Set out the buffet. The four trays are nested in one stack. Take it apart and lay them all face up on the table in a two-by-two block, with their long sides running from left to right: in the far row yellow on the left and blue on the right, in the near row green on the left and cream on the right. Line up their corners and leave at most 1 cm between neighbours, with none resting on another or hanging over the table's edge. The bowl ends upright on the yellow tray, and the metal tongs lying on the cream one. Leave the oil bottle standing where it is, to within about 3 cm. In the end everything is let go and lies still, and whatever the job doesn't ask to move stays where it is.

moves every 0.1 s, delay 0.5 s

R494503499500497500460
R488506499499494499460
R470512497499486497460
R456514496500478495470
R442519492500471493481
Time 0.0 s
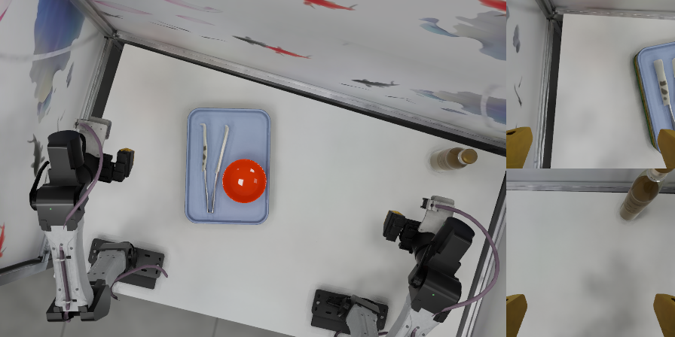C587 R584806236507588548597505477094 L410805277512588547598499478094

R436523491499466492500
R432527491499464491500
R433528492500465490500
R434528491501466490500
R435528491502466490500
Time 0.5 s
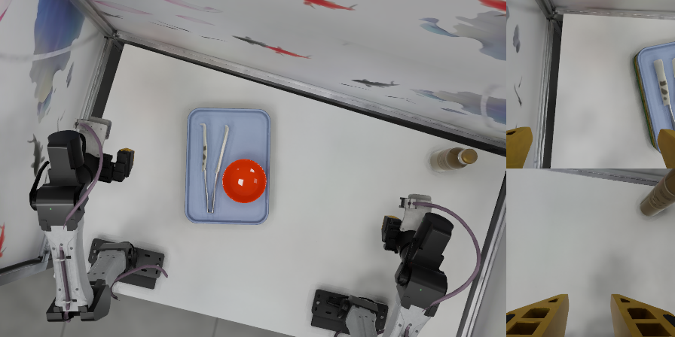C587 R573813235499590545600504493028 L410805277512588547598499478094

R436528491503467490500
R435529492503467490500
R435531493503467489500
R435533493504466489500
R435533493505466490500
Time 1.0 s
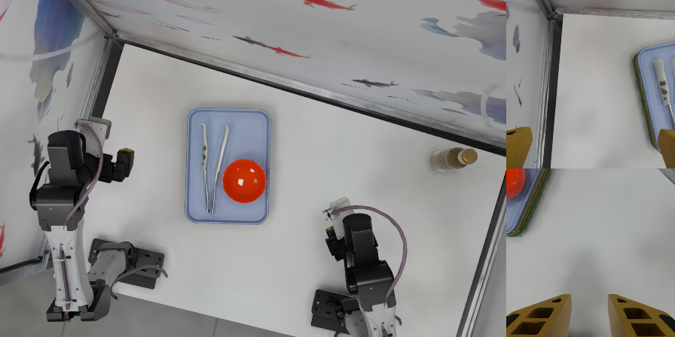C587 R542826232486591538589495545026 L410805277512588547598499478094

R435532493506465490500
R437533494506466491500
R440534494506467491500
R449531497506472493500
R455528499506475494500
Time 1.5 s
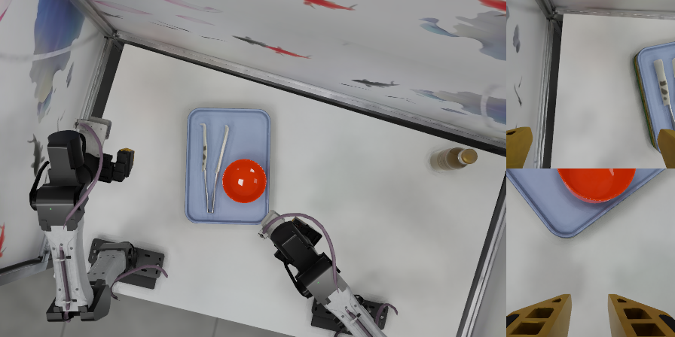C587 R511839229478592533556485581026 L410805277512588547598499478094

R466522504505482497500
R473519506505487499500
R481511507504492500500
R488507504502495500500
R492503502502497500500
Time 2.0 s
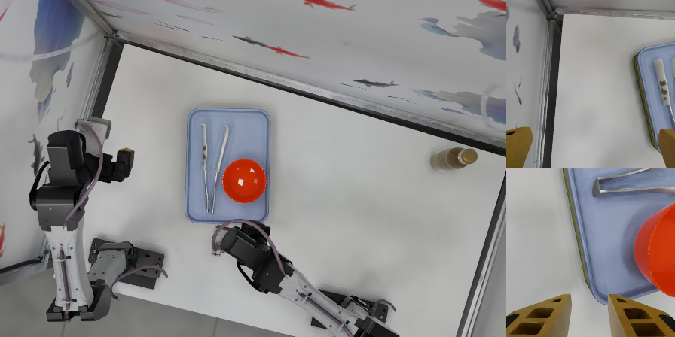C587 R486855227474593527516477596026 L410805277512588547598499478094

R493500502502497501500
R494498501
R496499500
R496499500
R496499500
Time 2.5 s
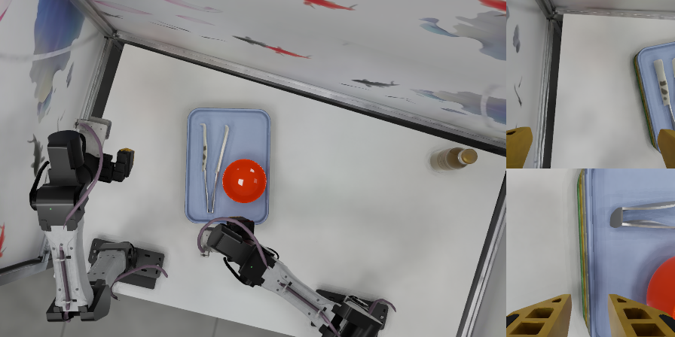C587 R479863229473593526504474596026 L410805277512588547598499478094

R496499500
R496499500
R496499500
R496499500
R497500500
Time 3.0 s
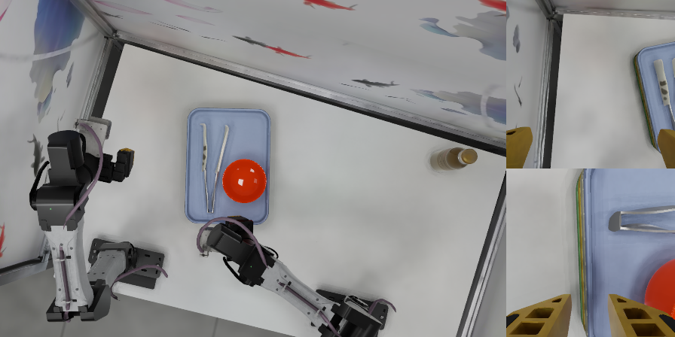C587 R478863229472592527503473596026 L410805277512588547598499478094

R497499500
R497499500
R498499500
R498499500
R498499500
R498499500
R498499500
R498499500
R498499501
R498499501
R498499501
R498498501
R498498501
R498498501
R497504503
R495510504
R495517505499501499500
R497522505
R498518504
R499512503
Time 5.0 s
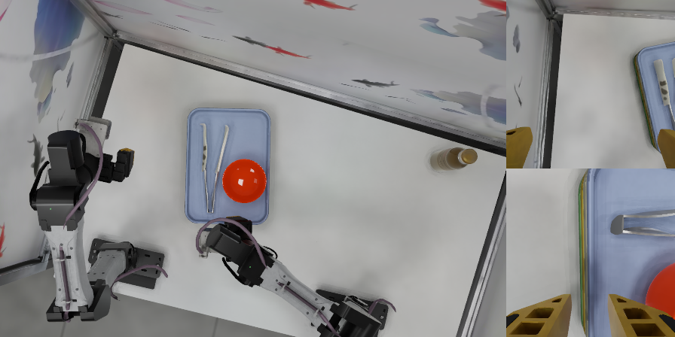C587 R477864229472592527502472596026 L410805277512588547598499478094

R502506502
R503504502
R503503501
R504503501
R504503501
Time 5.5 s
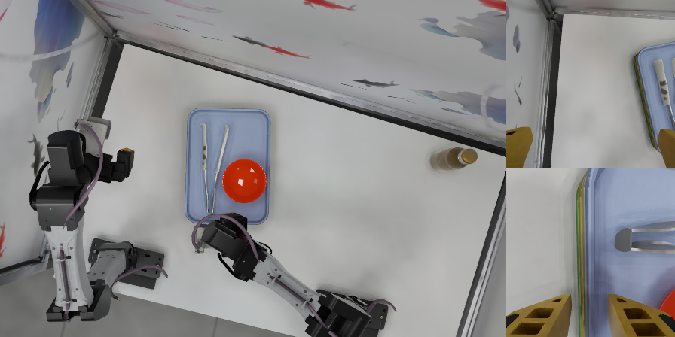C587 R474870231472592527502473596026 L410805277512588547598499478094

R504503501
R504503501
R504503501
R503503500
R503503500
R502503499
R502503499
R502503499
R502502499
R502502499
R502502499
R502502499
R502502499
R502502499
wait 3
R499499501500500500475
R499499501500500500475
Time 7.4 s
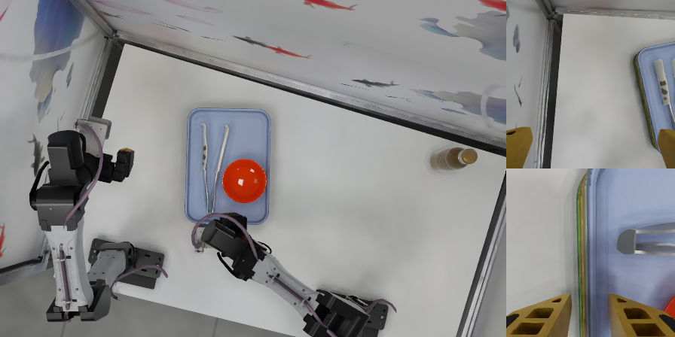C587 R474871231472592527502473596026 L410805277512588547598499478094

R500499500500500500493
R500500499499499500494
R500500499499499500494
R500500499499499500494
hold
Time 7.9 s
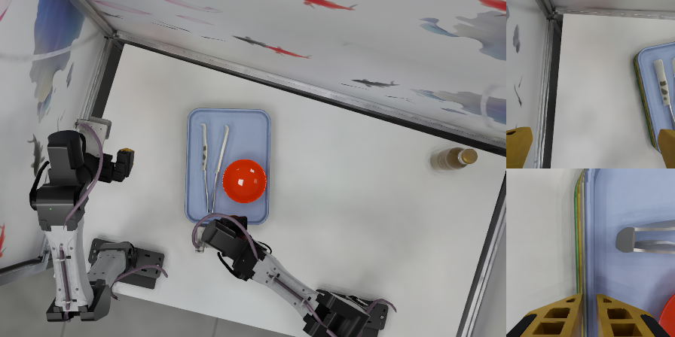C587 R475871231473592527502472596008 L410805277512588547598499478094

hold
R499493500500499501494
R497486500502499503494
R497482501502499504494
R497478501503499505494
R496466501504499507494
R496454501506499509494
R496452502506500508494
R495454506506501506494
R494457509507501506494
R488454513509501508494
R486455514509501509494
R486456514510502509494
R487458515510502509494
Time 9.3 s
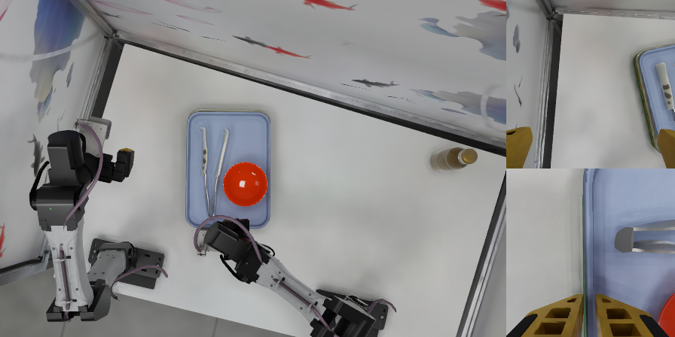C587 R476868228472593524501475597007 L410805277512588547598499478094

R488459514510502509494
R488459514510502509494
R488459514510502509494
R488459514510502509494
R487459514510502509494
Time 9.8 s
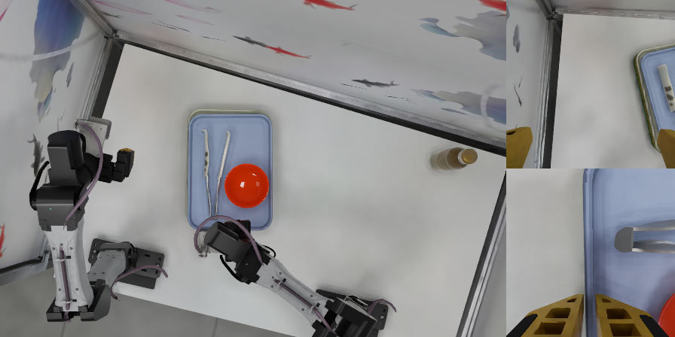C587 R477866227474594522500477597007 L410805277512588547598499478094

R489464513509502508494
R494476510507502505494
R499489507505502502494
R499492506504502501494
R499492506504502501494
R499492506504502501494
R499492507504502501494
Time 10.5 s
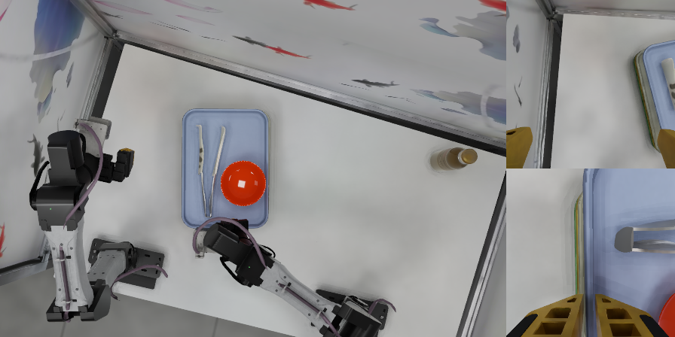C587 R474859229467591526501473596007 L410805277512588547598499478094

R499492507504502501494
R499492506504502501494
R498492505503501501494
R498492505503501501494
R498492505503501502494
R498492505503501502494
R498492504503501501494
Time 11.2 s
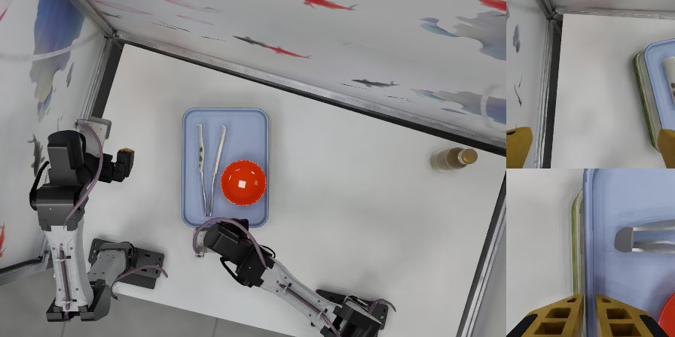C587 R474858230468591527502472596007 L410805277512588547598499478094

R498492504503501502494
R498492505503501502494
R498492505503501501494
R498488505503502501494
R499483505503503501494
R503478511503510501494
R506475515503516501494
R511476522503526501494
R516480527503534501494
R522487534503543500494
R527495538502548499494
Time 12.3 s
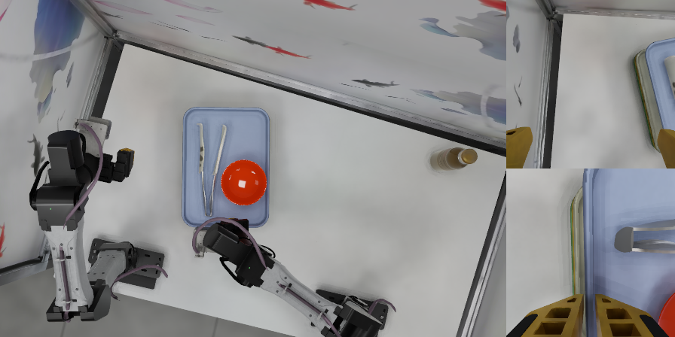C587 R475857230469591527503472596007 L410805277512588547598499478094

R533503543502551498494
R538507544501552497494
R545507548501553497494
R548505551502552497494
R554505555502552497494
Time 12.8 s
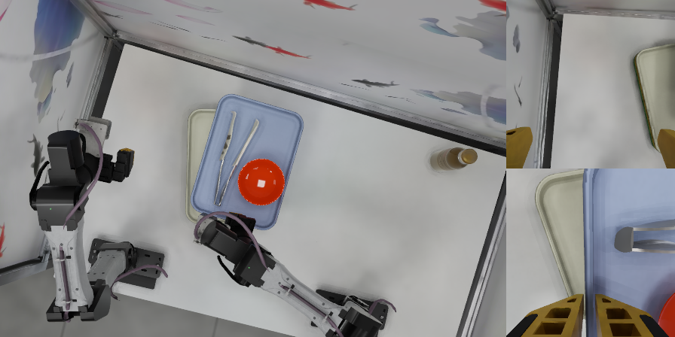C587 R480848236479591536533473590007 L410805277512588547598499478094

R559506556502551497494
R563511557502549496494
R564516555501547496494
R558529547500541495494
R551539540499535495494
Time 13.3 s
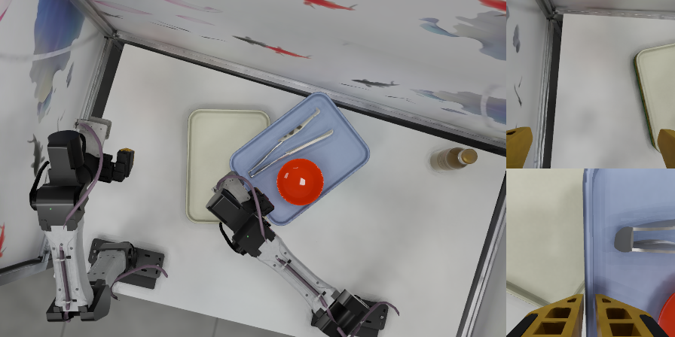C587 R495848251504593537580475554007 L410805277512588547598499478094

R538552526498526494494
R530559517497520494494
R521560508498513494494
R518562499496508493494
R517558491493504492494
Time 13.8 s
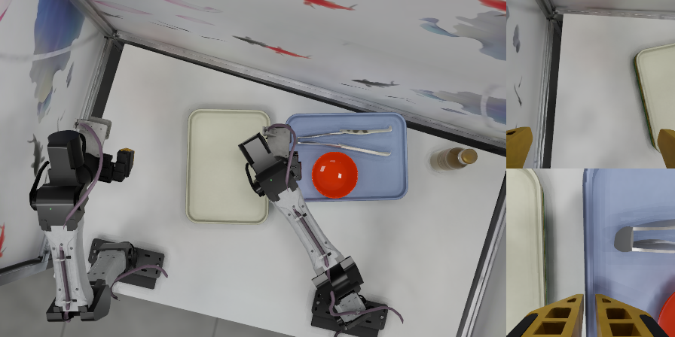C587 R517851274522593528597477497007 L410805277512588547598499478094

R517554488492503491494
R517543488493502491494
R516536489494502492494
R516528489494502492494
R515525490494502492494
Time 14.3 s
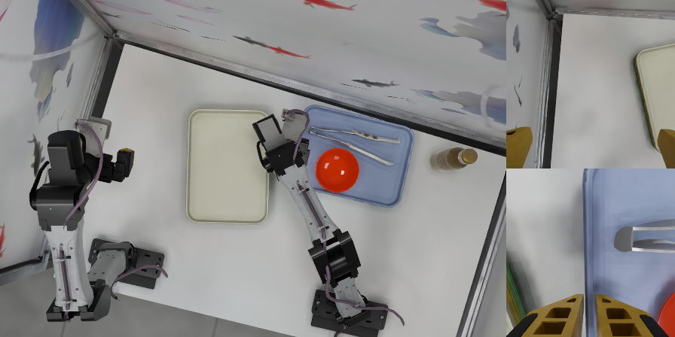C587 R522867282525593526595480477007 L410805277512588547598499478094

R515525489494502493494
R515525490494502493494
R515524489494502493494
R514524489494502493494
R514524489494502493494
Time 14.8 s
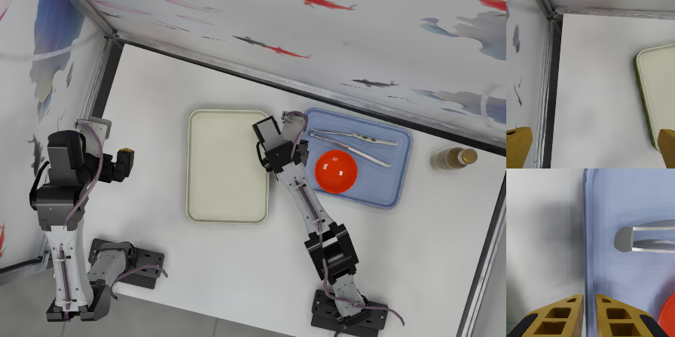C587 R523874282527593525595479477007 L410805277512588547598499478094

R514524489494502493494
R514524489494502493494
R514524489494502493494
R513521491495501494494
R509513495497501496494
R505504498
R502501499
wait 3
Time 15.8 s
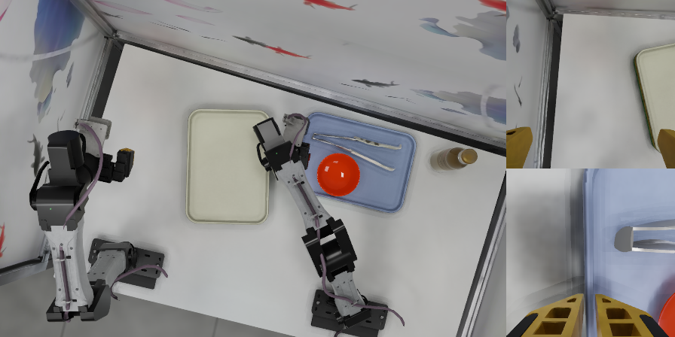C587 R526879279532592521593472477007 L410805277512588547598499478094

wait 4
R500500499499500500525
R500500499499500500525
R499501499499500501517
R497501499
R495502498
R495502498498500503500
R495502498498500503500
R494502498499500503500
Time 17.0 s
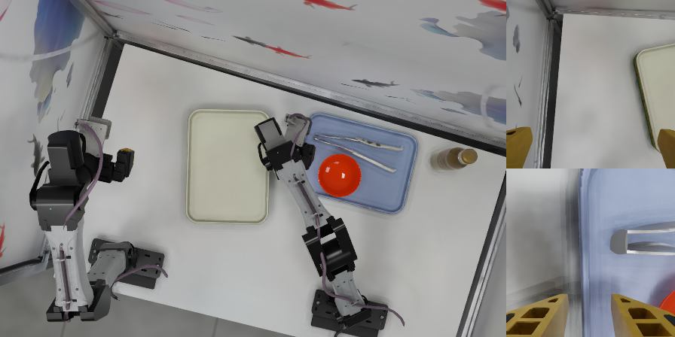C587 R527880280535591521592470476031 L410805277512588547598499478094

R494494500501499503500
R493487501502499504500
R493481501503499504500
R493475501504499505500
R491461500505498506500
R490449499507497506500
R480452489504488506500
R470460480502479506500
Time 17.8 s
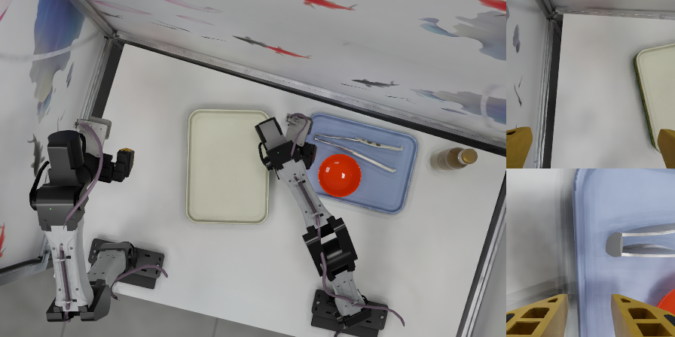C587 R528879280536591521592469476031 L410805277512588547598499478094

R460473464496468504500
R449483455492459503500
R443488452490455503500
R443490451490453503500
R444489451490453502500
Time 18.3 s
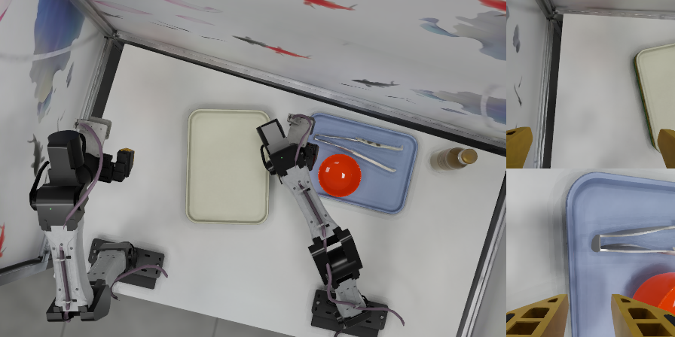C587 R528869279534590527593472477031 L410805277512588547598499478094

R444487450491453502500
R444485450491453501500
R445484450492453501500
R446485449492453500500
R448486446492453499500
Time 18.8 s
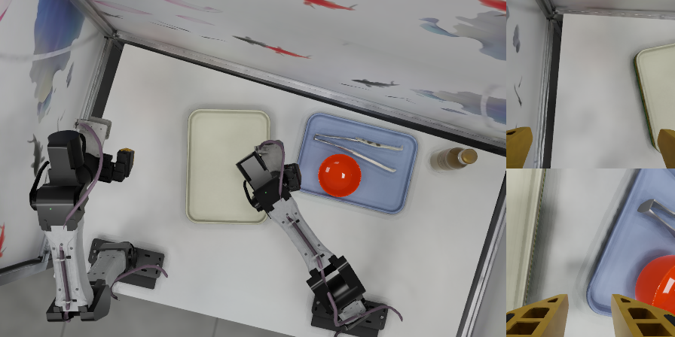C587 R514865263524592531591468525031 L410805277512588547598499478094

R451488447492454498500
R454489448493456498500
R459493455494460498500
R462496460494464499500
R470504471495472501500
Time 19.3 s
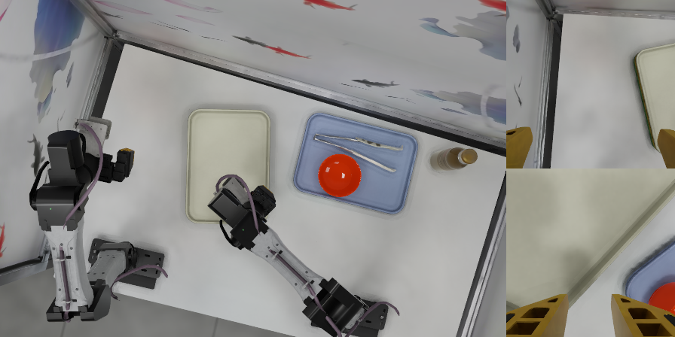C587 R495862247512593534561466572031 L410805277512588547598499478094

R474512480495479502500
R483515486494486502500
R488516487493490501500
R490514486493493501500
R491511486493494502500
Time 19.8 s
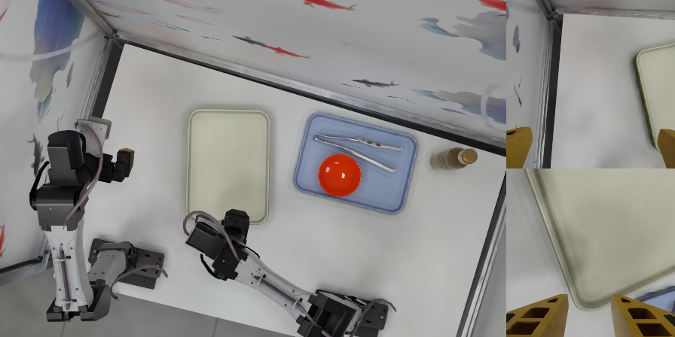C587 R481861233504594534517466592031 L410805277512588547598499478094

R491508486493495502500
R490507486493495503500
R490506486493496503500
R490507486493496503500
R490506487493496503500
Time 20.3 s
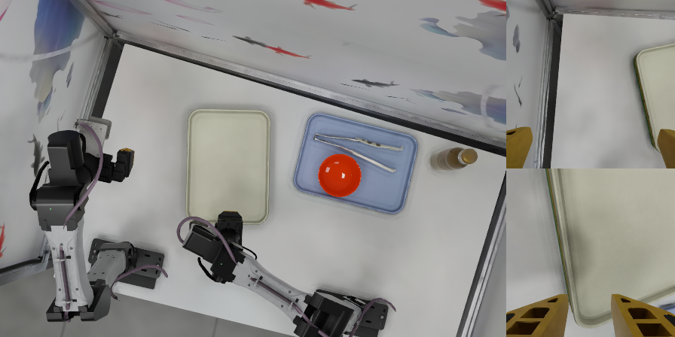C587 R478864232501594535506465593031 L410805277512588547598499478094

R490506486493496503500
R490506486493496503500
R490506487493496503500
R490506487493496503500
R490506487493496503500
R490506487493496502500
R490506487493496503500
R491505488494496502500
R491503489495496502500
R492503489495497502500
R492503489495497503500
R492503490495497503500
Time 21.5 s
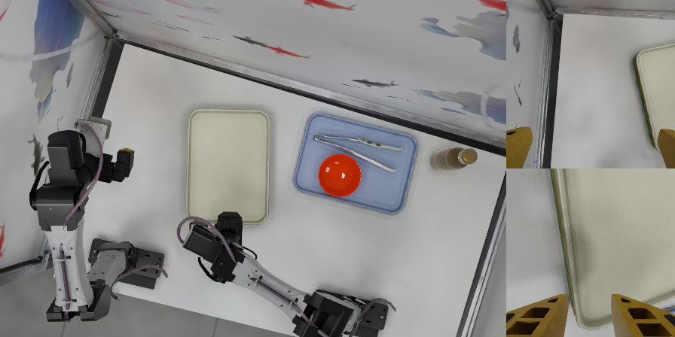C587 R478864232500594534506466594031 L410805277512588547598499478094

R492503489495497502500
R492503490495497502500
R492503490496497502500
R492503490496497502500
R492503490496497502500
R492503490496497502500
R492510492495497501495
R493517495495497500495
R495523499495498499500
R498525502495498498500
R500521502496499498500
R501516501496499498500
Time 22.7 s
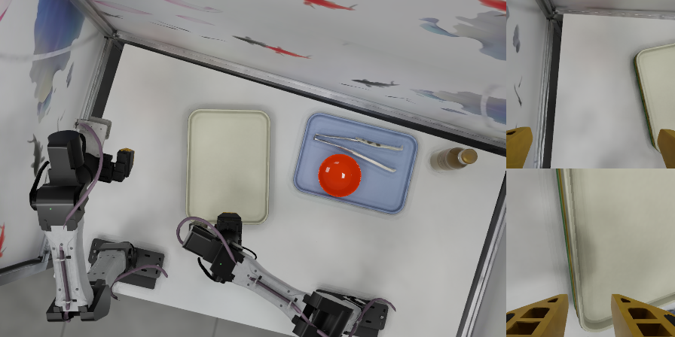C587 R477865231500595532505468595030 L410805277512588547598499478094

R502509501497500499500
R501505501
R501502502
R501502502
R501502502
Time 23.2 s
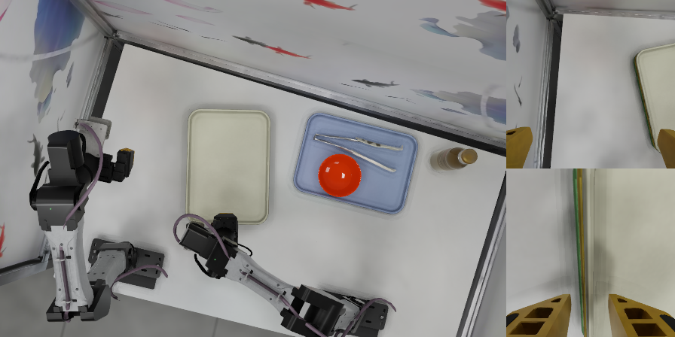C587 R475873231501596529502471596027 L410805277512588547598499478094

R501502502
R501502502
R501502502
R500502501
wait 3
R499499500500500501474
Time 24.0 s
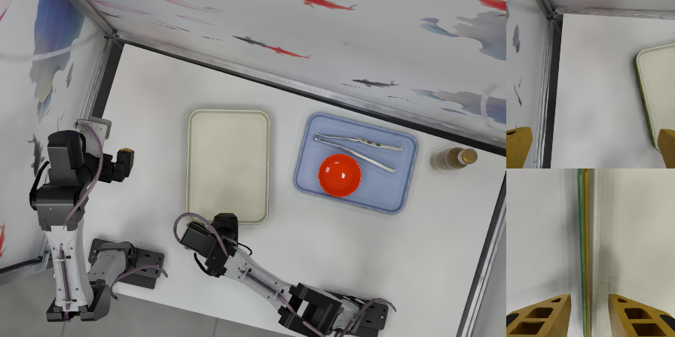C587 R475874231502596528501472596027 L410805277512588547598499478094

R500499501500500501474
R500500500500500500493
R500500499500500500494
R500500499500500500494
hold
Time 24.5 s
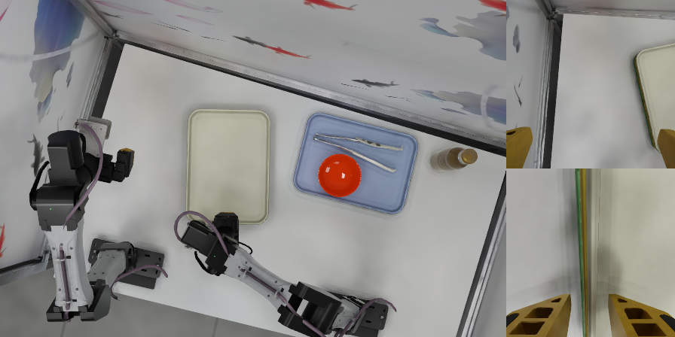C587 R475875231502596527502473596017 L410805277512588547598499478094

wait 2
R499493500501500502494
R498486501502499504494
R497481501502499504494
R497477501503499505494
R496462502505499507494
R496447502506499509494
R498436503506501509494
R497430506507504508494
R501439507508514507494
R507450507508524506494
R518462505508536504493
R524469506508545504494
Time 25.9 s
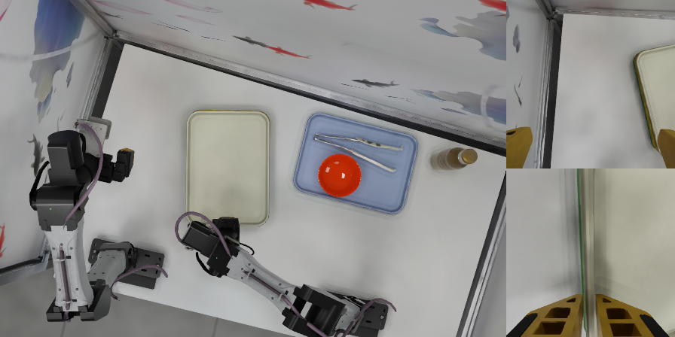C587 R476871230500597525502475597008 L410805277512588547598499478094

R526473507510551504494
R528475509511554504494
R529477509512555503493
R529479509512555503494
R530481507511555503494
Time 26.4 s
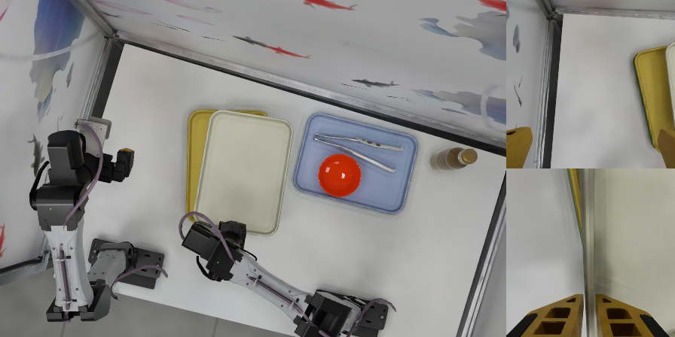C587 R482860227509597521521477595008 L410805277512588547598499478094

R530483506510555503493
R530487502509554502493
R531490499508554502493
R531503496507550501493
R532513494505547501493
